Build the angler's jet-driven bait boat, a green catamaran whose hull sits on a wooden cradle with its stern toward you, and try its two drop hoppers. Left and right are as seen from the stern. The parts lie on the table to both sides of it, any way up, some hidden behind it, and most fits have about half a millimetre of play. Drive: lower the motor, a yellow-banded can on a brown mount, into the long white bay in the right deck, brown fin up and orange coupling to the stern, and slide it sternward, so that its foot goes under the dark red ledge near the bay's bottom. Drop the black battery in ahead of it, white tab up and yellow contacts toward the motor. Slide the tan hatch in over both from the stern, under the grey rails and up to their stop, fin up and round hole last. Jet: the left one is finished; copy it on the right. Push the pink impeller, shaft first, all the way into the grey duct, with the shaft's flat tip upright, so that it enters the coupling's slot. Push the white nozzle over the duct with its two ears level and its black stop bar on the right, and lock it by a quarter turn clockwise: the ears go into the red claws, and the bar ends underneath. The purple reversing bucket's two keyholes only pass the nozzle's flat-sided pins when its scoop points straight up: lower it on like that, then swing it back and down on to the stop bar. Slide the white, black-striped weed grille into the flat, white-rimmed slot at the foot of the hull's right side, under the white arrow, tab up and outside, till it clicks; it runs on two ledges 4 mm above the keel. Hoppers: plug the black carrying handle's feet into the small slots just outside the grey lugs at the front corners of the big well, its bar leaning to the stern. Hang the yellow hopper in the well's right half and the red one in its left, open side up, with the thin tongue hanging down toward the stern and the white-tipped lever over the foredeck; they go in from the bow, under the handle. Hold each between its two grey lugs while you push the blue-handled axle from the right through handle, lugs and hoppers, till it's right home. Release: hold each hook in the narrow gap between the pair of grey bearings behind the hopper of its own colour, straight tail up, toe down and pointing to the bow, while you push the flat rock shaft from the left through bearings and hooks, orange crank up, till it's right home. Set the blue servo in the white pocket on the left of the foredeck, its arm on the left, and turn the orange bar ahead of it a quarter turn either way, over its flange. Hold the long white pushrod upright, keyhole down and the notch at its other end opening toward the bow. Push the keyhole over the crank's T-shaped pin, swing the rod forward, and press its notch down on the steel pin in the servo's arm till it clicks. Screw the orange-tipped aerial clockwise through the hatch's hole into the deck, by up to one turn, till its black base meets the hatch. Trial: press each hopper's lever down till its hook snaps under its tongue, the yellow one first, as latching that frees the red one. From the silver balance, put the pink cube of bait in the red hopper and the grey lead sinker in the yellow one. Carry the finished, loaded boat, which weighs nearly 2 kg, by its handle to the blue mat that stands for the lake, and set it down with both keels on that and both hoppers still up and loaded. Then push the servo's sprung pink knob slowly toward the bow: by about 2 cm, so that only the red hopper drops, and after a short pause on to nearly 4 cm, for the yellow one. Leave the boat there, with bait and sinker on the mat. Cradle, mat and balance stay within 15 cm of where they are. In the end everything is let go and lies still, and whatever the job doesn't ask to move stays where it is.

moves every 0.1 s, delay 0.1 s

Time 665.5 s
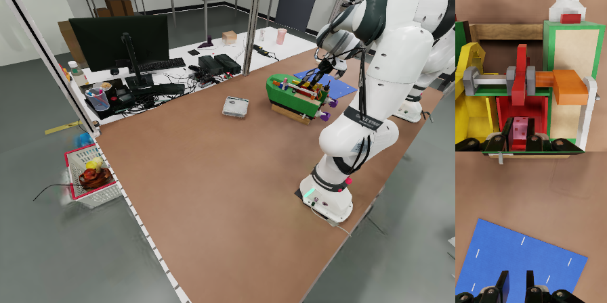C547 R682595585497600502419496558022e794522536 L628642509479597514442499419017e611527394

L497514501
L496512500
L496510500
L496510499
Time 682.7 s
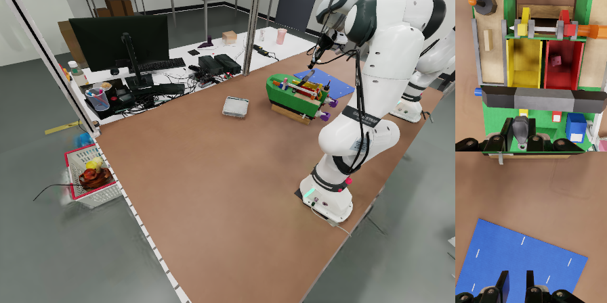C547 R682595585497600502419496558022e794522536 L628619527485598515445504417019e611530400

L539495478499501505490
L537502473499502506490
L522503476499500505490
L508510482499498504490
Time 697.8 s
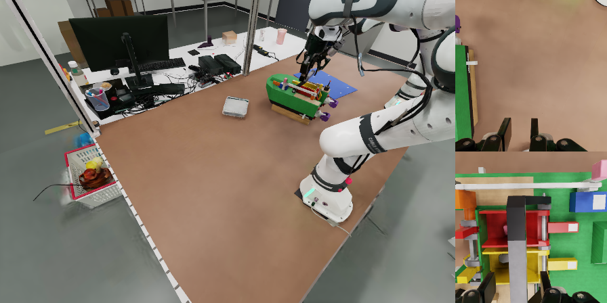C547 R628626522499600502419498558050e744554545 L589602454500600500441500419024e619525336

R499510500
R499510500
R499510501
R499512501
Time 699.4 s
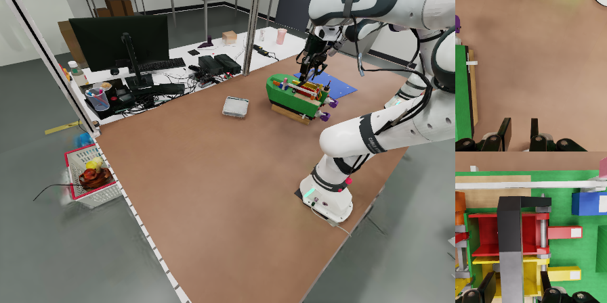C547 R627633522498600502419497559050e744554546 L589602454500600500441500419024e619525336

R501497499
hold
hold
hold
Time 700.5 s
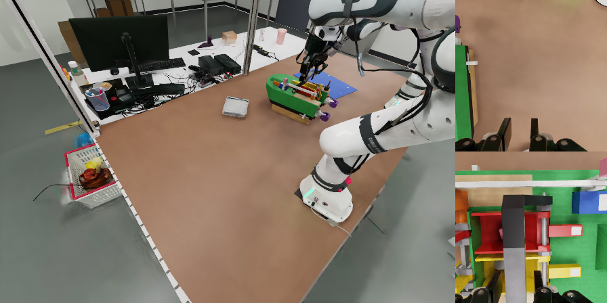C547 R627632522497600502419496559032e745553546 L589602454500600500441500419024e619525336

R499486500500500500473
R499481500500500500481
R500476500500500500481
R500470500500500500481
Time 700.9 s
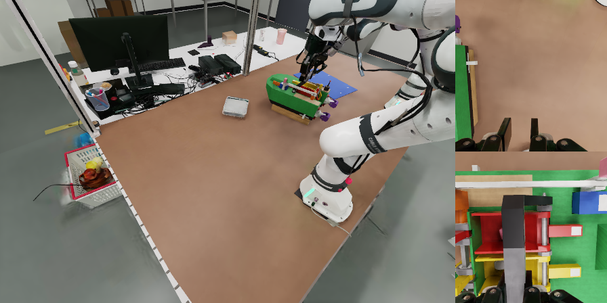C547 R627632522497600502419496559019e745553546 L589602454500600500441500419024e619525336

R500460500
R500450500
R499443499
R497437499
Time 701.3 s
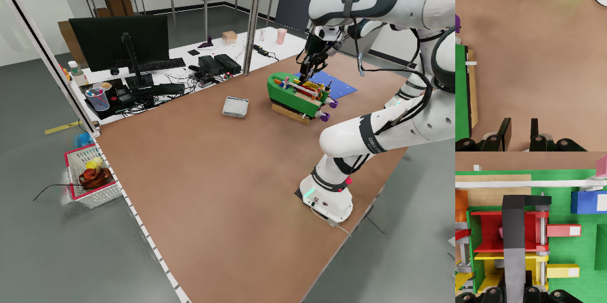C547 R628629522499600503419497559019e745553546 L589602454500600500441500419024e619525336

R495441498
R494447497498499503490
R494455496498498503490
R495460496498498503490
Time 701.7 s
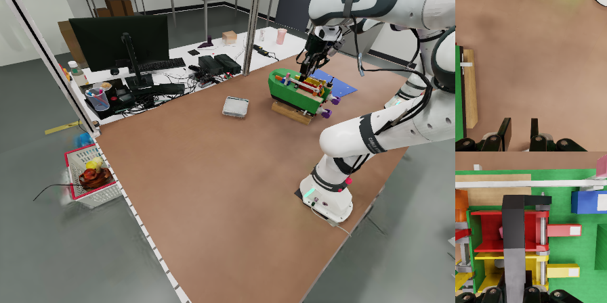C547 R628624523500600504420497560019e745553545 L589602454500600500441500419024e619525336

R497462496498498502490
R496462495498498503490
R496464496498499503490
R495470498499499503490
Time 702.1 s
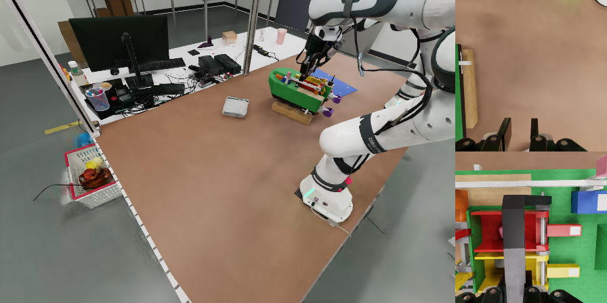C547 R628621522500600503419498559019e745553544 L589602454500600500441500419024e619525336

R496480502
R498491504
R499501504
R499507503
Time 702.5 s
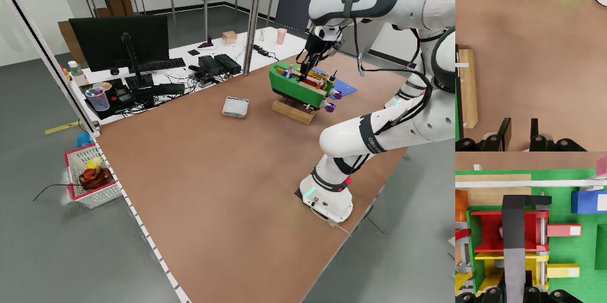C547 R627613521497600502419497558019e745552543 L589602454500600500441500419024e619525336

R500507502
R499507501
R499505499
R499503498
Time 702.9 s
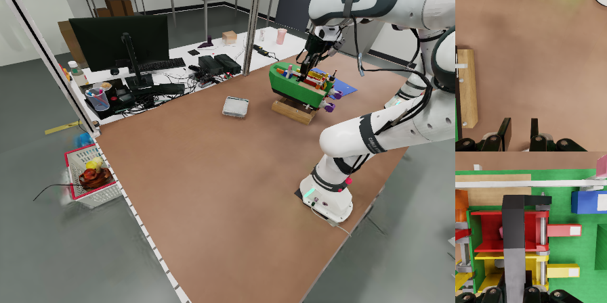C547 R628614522498600502419497558019e745552543 L589602454500600500441500419024e619525336

R498501498
R498499498
R498499499
R498499499
R498499500
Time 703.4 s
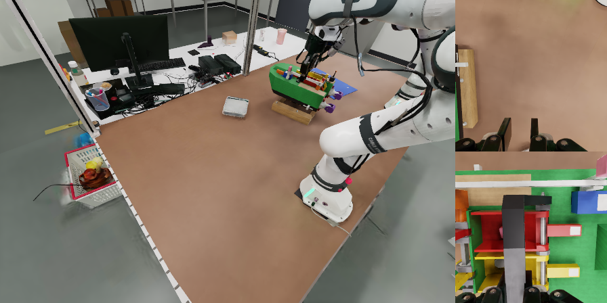C547 R628614522498600502419497558019e745552543 L589602454500600500441500419024e619525336

hold
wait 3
R506501514500501500490
R512501528500502500490
R516501534
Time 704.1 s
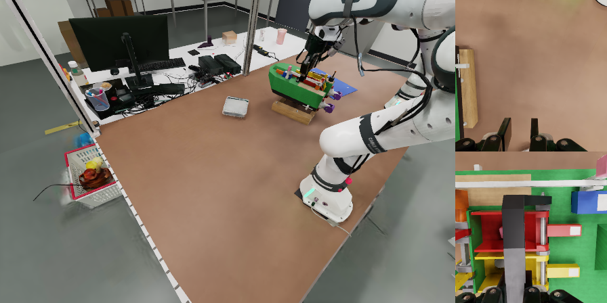C547 R627615522497600502419497559019e746552544 L589602454500600500441500419024e619525336

R523499542500503500490
R529497544
R529496537501502499490
R532496536
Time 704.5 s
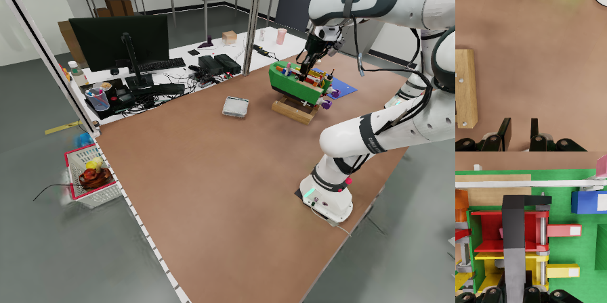C547 R630616535497600500421497562019e750548549 L589602454500600500441500419024e619525336

R533496535501502499490
R530496530
R532495532501502500490
R533495535501502500490
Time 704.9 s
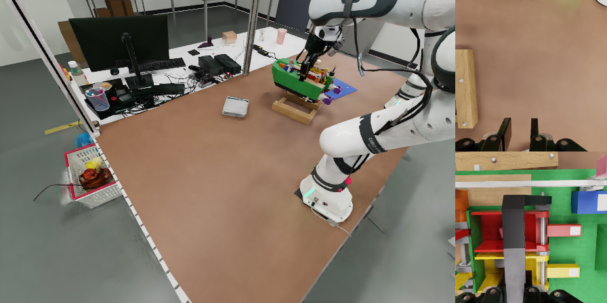C547 R637616546498600501423498564019e757542553 L589602454500600500441500419024e619525336

R531494531
R533494533501502500490
R534493534501503500490
R531493530
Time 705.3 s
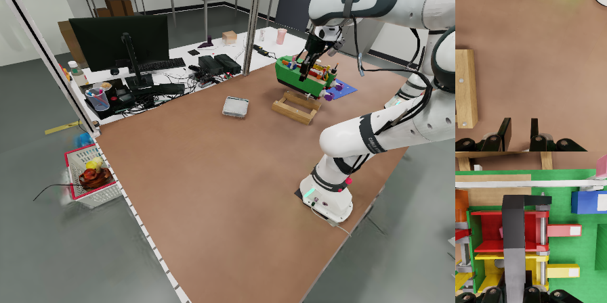C547 R644616556498600501425498566019e764537555 L589602454500600500441500419024e619525336

R533493532501502500490
R534492534501502500490
R531492530
R532492532501503500490
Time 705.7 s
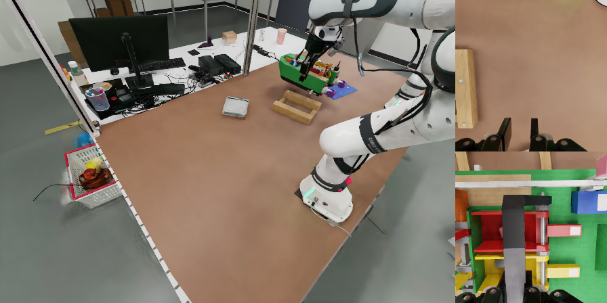C547 R652615566499600500427499568019e770533555 L589602454500600500441500419024e619525336

R534492534501503500490
R531492531501503500490
R533492533501503500490
R534492534501503501490
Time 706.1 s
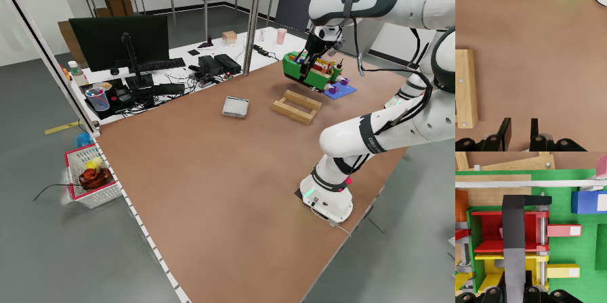C547 R660615576500600500429500570019e776530555 L589602454500600500441500419024e619525336

R531492530
R533491532501503501490
R535491533501503500490
R532491530501503500490
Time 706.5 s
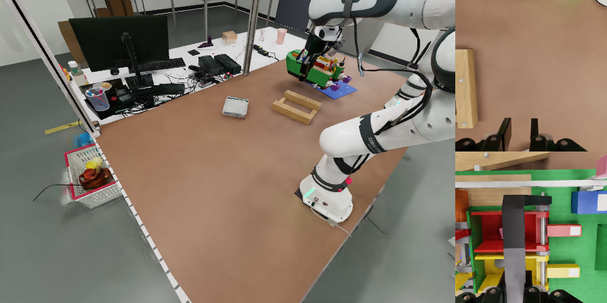C547 R668615586500600500431500573019e781528553 L589602454500600500441500419024e619525336

R534492531501503500490
R535493532501503500490
R532493528501503501490
R534493529501503501490
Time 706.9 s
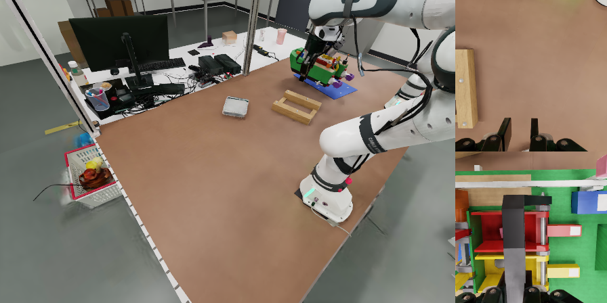C547 R676615595500600500434500575019e785526551 L589602454500600500441500419024e619525336

R536493530501504501490
R533493527501503500490
R535494528501503500490
R537496528501503500490
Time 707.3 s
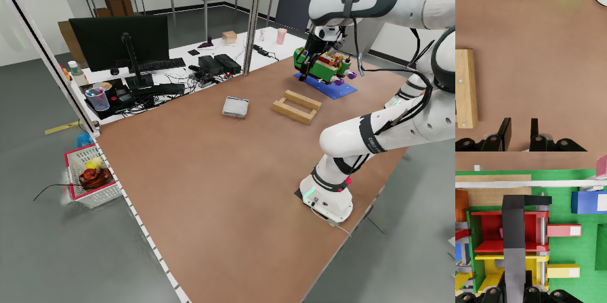C547 R684615603500600500437500577019e788524549 L589602454500600500441500419024e619525336

R534496525501503501490
R537498525501504500490
R539499525501504500490
R536499521500504500490
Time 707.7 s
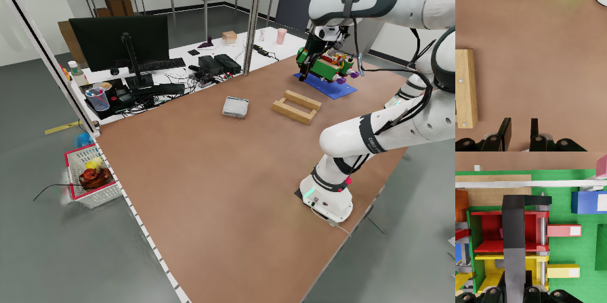C547 R695617613501600500440501580019e792523548 L589602454500600500441500419024e619525336

R538503519500504500490
R540507517500504500490
R536507513501503500490
R532513507501503500490
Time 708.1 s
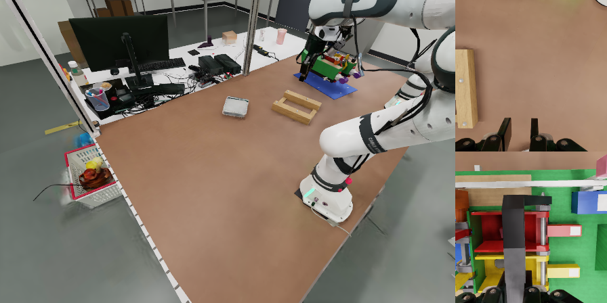C547 R705620619501600499444502583019e794523546 L589602454500600500441500419024e619525336

R527517502
R518521499
R512524498
R507515498
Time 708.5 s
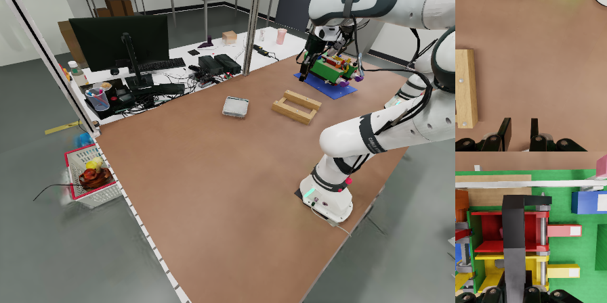C547 R711626621502600499446501584019e795522545 L589602454500600500441500419024e619525336

R504513500
R502512502
R501512503
R500509503
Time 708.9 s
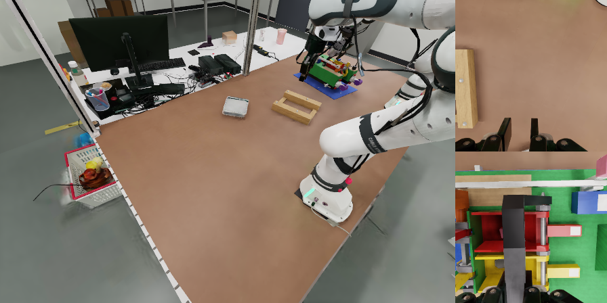C547 R713633620501600500446501584019e795522545 L589602454500600500441500419024e619525336

R501508503
R501507504
R501506504
R501506504
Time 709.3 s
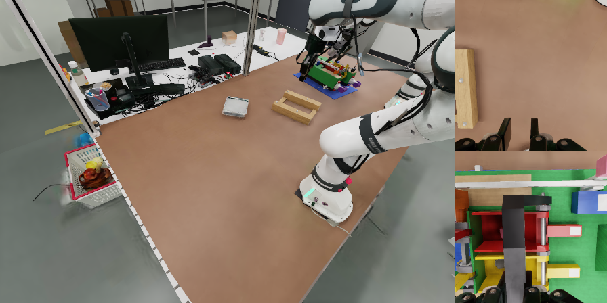C547 R713637619500600499446501584019e795523547 L589602454500600500441500419024e619525336

R501507504
R502507505
R502505505
R502502505
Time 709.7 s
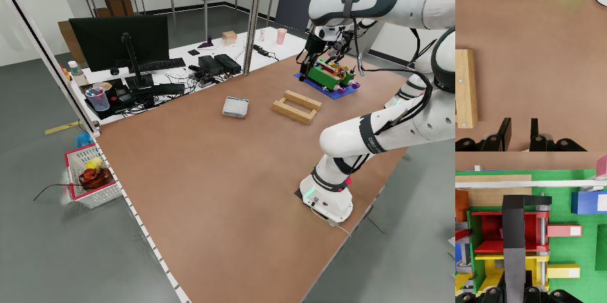C547 R713639619500600499446501584019e794523548 L589602454500600500441500419024e619525336

R502499505
R502497505
R502497505
R501497504
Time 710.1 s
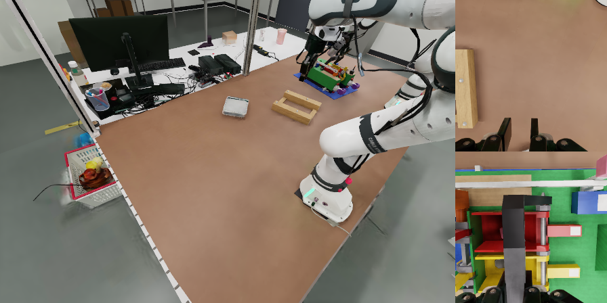C547 R713640619500600499445501584019e794523548 L589602454500600500441500419024e619525336

R501497503
R500497502
R499497501
R499498501
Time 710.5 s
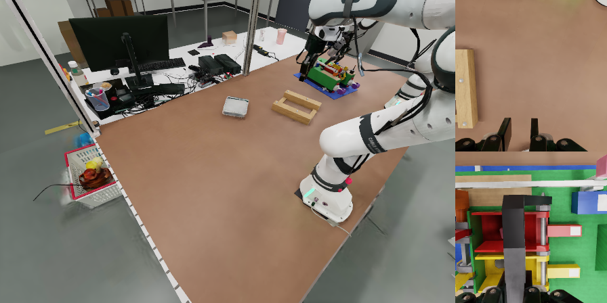C547 R713640620501600500445500584019e794523548 L589602454500600500441500419024e619525336

hold
hold
R501500498
R501501498
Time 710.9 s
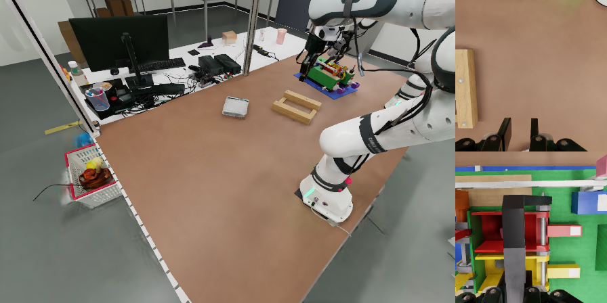C547 R713640621501600501446500584019e794523548 L589602454500600500441500419024e619525336

R501500498
hold
hold
hold
hold
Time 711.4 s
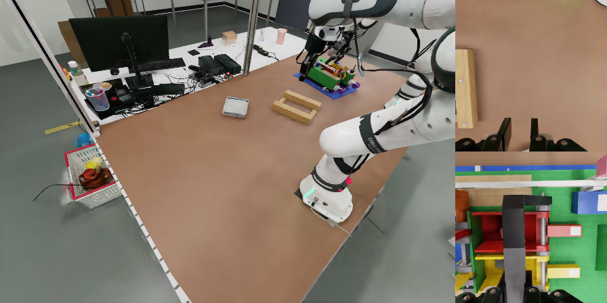C547 R713640620501600500446501584019e794523549 L589602454500600500441500419024e619525336

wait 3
R500503500
R500506500
R500508500
R500510500
R499510500
R499509501
R498509501
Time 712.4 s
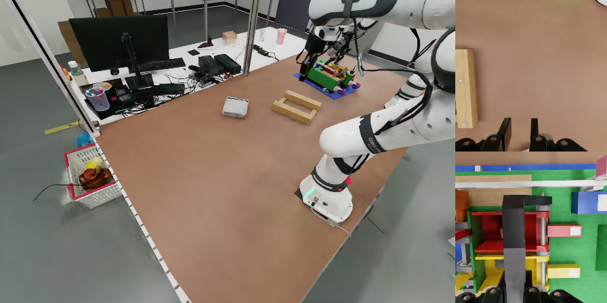C547 R714641620502600499446502584019e794523550 L589602454500600500441500419024e619525336

R498508501
R498507501
R498507501
R498506501
R498506501
R498506501
R498506501
R498506500
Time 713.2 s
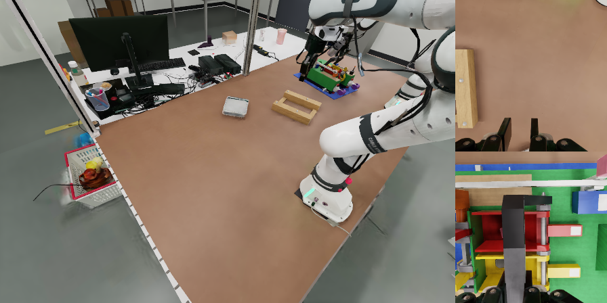C547 R713642620502600499445502584019e793523550 L589602454500600500441500419024e619525336

R499506500
R499506500
R500506499
R500506499
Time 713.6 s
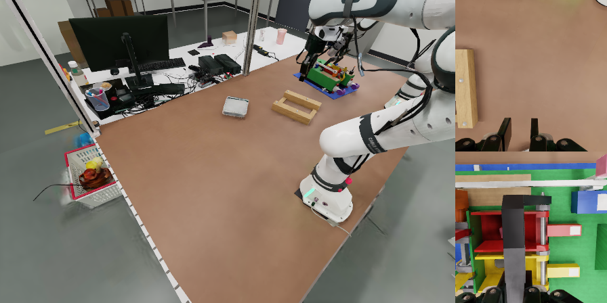C547 R713642621502600500446501584019e793523550 L589602454500600500441500419024e619525336

R501505498
R501505498
R501505498
R501505498
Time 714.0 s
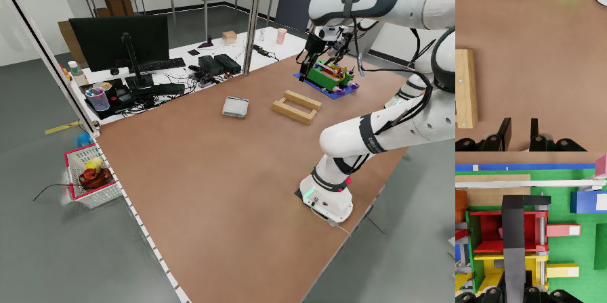C547 R713642621501600501446500584019e793523550 L589602454500600500441500419024e619525336

R501505498
R501505498
R501505498
R500503499499501500530
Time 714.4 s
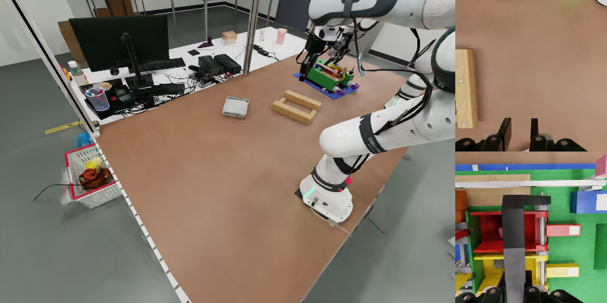C547 R713642621501600501446500584019e794523550 L589602454500600500441500419024e619525336

R500501499499501500530
R500487499499501500529
R503475497498500499520
R504462495497500498511
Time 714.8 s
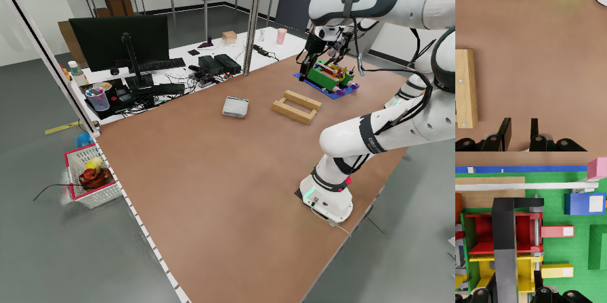C547 R711641622499600503446497584042e794523549 L589602454500600500441500419024e619525336

R506453492496500497500
R494457488495500497500
R481465485495499498500
R475476483494499498500
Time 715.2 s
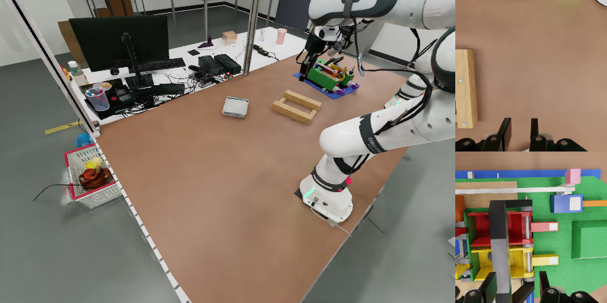C547 R709629624499600505446495584048e795522546 L589602454500600500441500419024e619525336

R468494483493500497460
R464508485493500497460
R461518488493500496460
R463527492493500496465
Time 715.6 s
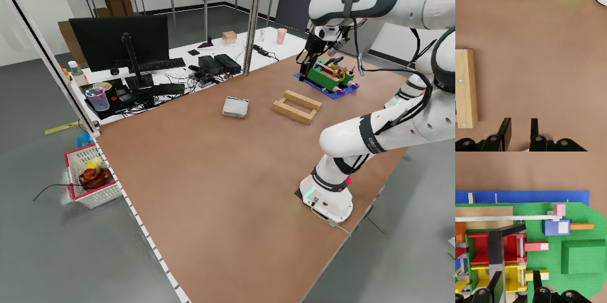C547 R698624620497600505445494584030e792523548 L589602454500600500441500419024e619525336

R464532496494501496475
R467533499494501496485
R475527500495501497500
R482525502496500497500
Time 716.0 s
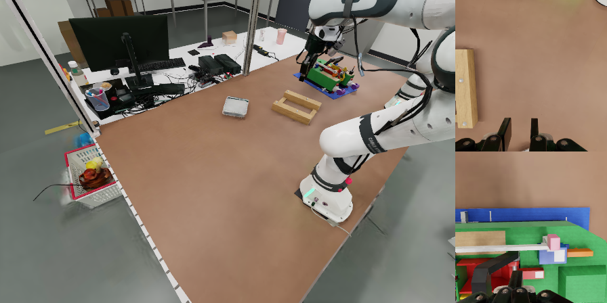C547 R687632618498600503445496584000e786527557 L589602454500600500441500419024e619525336

R488523503496500497500
R492522503497500497500
R494520503497501497500
R496518502497501497500
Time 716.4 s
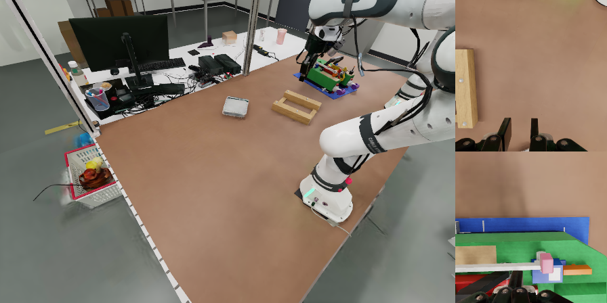C547 R682638618498600502445497584000e782530563 L589602454500600500441500419024e619525336

R498516502497501497500
R499514502497500497500
R500513503498500497500
R501513503498500497500
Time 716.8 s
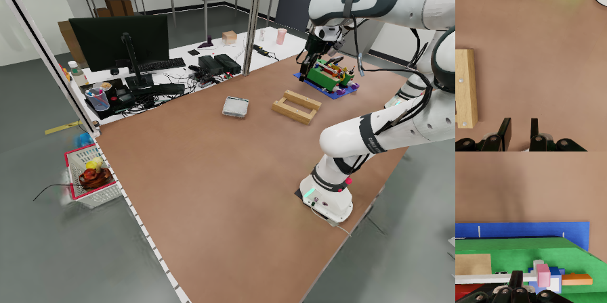C547 R679642619497600502445497584000e780532565 L589602454500600500441500419024e619525336

R501513502498501496500
R503511502498501496500
R504508502498501496500
R505506502498500497500
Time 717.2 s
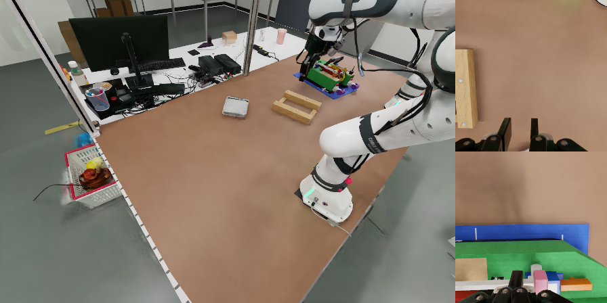C547 R678644619497600502445497584000e779533566 L589602454500600500441500419024e619525336

R506505502498500497500
R506505501498500496500
R507505501497500496500
R507505500497500496500
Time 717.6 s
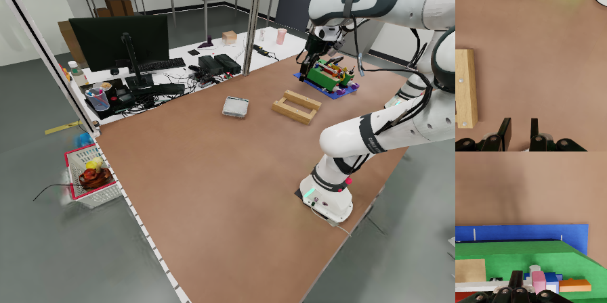C547 R678644619497600502445497584000e779534567 L589602454500600500441500419024e619525336

R505503500498500497500
R503501499
R502499499
R501498498
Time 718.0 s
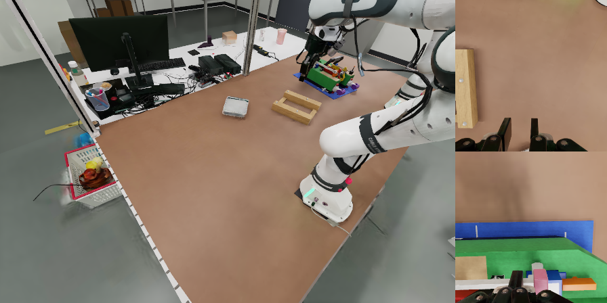C547 R679645620500600500446500584000e778535568 L589602454500600500441500419024e619525336

hold
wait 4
R499499503
R497499507
R496499509
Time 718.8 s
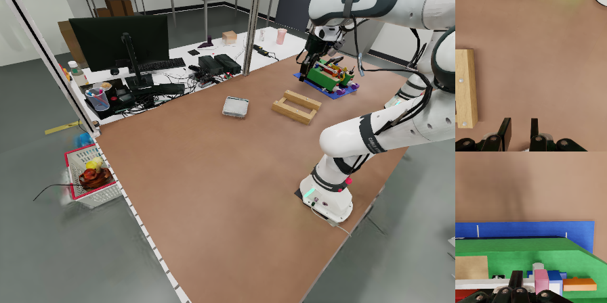C547 R679645619500600500445500584000e778535568 L589602454500600500441500419024e619525336

R494500510
R493501509
R492502509
R492503509
